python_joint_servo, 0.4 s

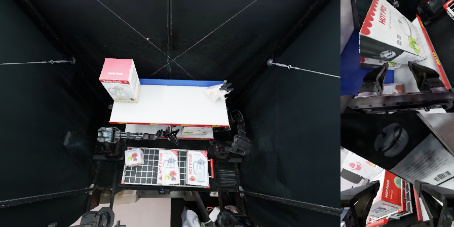R joints -116 -16 50 49 114 -84, 133 -369 228, -31 91 -26, 64 -1 -77, 55. L joints 6 9 16 -75 -24 128, 140 -81 244, 47 -83 -31, -56 -1 -83, 55. Camera -216 -6 1286, 41 -1 -91, 2 -100 2
right.servo_j([-2.025, -0.275, 0.869, 0.851, 1.985, -1.475])
right.gripper.move(0.055)
left.servo_j([0.103, 0.164, 0.275, -1.300, -0.417, 2.239])
left.gripper.move(0.055)

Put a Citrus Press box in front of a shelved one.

right.servo_j([-2.073, -0.489, 0.934, 0.676, 2.024, -1.737])
left.servo_j([0.041, 0.061, 0.384, -1.272, -0.466, 2.180])
